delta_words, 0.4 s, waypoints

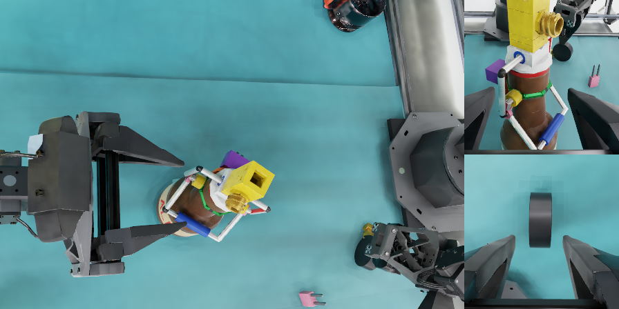R 493 630 35, 5 99 11, -94 1 33, 36. L 143 512 85, 99 10 7, 7 -1 -100, 57. Camera 696, 36 90 23, 93 -37 0

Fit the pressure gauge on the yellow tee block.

R right 1 down 39 away 4 tipleft 1 open 1 L right 0 open 1
